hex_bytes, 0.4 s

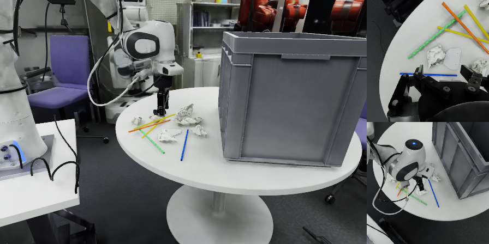R -79 334 836, 0 100 0, 8 0 100, 87. Camera 458, 0 41 91, 100 0 0

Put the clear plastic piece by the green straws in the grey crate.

8067FA96D800800800002
